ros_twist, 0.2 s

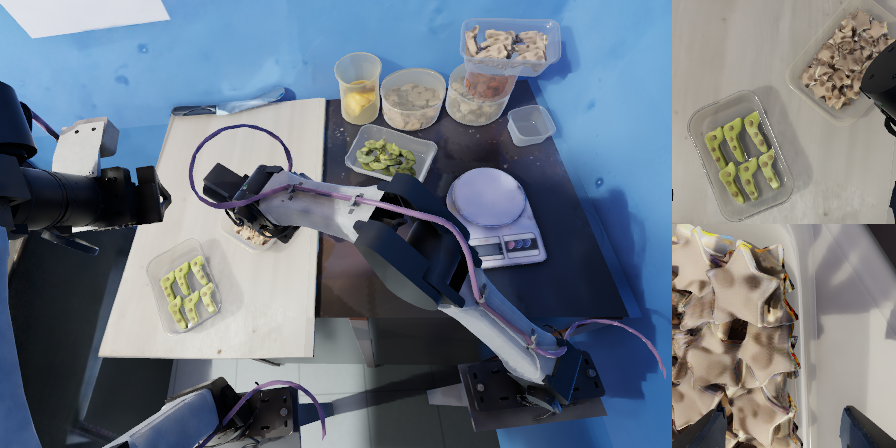R 364 148 58, 42 3 -91, -63 -71 -32, 45. L 273 297 319, 48 1 -88, 0 -100 -1, 90. Camera -2 1 703, 46 5 -89, -11 -99 -11

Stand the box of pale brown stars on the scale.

right_twist: {linear: {x: 0.005, y: 0.008, z: -0.026}, angular: {x: 0.00, y: 0.00, z: 0.00}}
right_gripper: {position: 0.045}
left_twist: {linear: {x: 0.000, y: 0.000, z: 0.000}, angular: {x: 0.00, y: 0.00, z: 0.00}}
left_gripper: {position: 0.090}
